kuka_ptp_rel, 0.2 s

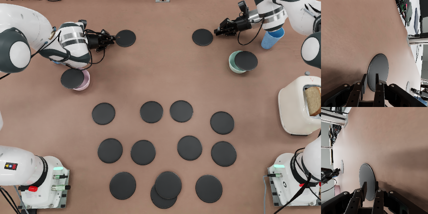R joints -1 60 9 -78 63 125 -39, 724 -281 28, 8 81 -58, 0 -58 -82, 22. L joints -9 44 -7 -105 -112 150 59, 683 283 26, 50 -64 -59, 30 -51 81, 22. Camera -90 17 1032, 36 1 -93, -1 -100 -2

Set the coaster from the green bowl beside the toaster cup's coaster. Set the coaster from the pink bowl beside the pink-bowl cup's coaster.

R: PTP_REL {A1 -0.78, A2 -2.49, A3 -0.43, A4 -1.58, A5 -0.32, A6 -1.30, A7 0.77}
R: GRIP(24.3)
L: PTP_REL {A1 0.94, A2 -3.36, A3 -0.04, A4 -2.88, A5 1.64, A6 -0.44, A7 -1.49}
L: GRIP(24.0)
